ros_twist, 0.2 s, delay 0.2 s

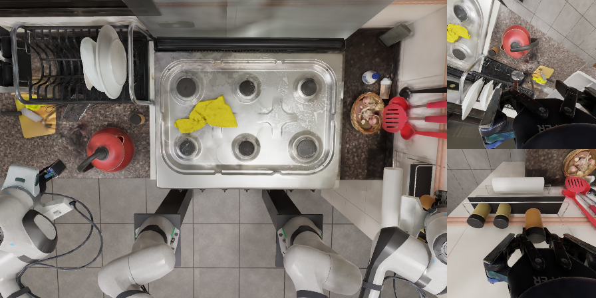R 227 -616 423, 0 -48 -88, 100 -1 0, 43. L 330 557 380, 23 12 -96, -49 87 -1, 87. Camera 507 18 1372, -11 0 -99, 0 -100 0

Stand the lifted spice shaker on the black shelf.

right_twist: {linear: {x: 0.000, y: 0.002, z: -0.001}, angular: {x: 0.00, y: 0.00, z: 0.00}}
right_gripper: {position: 0.003}
left_twist: {linear: {x: 0.003, y: -0.001, z: 0.002}, angular: {x: 0.02, y: -0.02, z: 0.00}}
left_gripper: {position: 0.088}
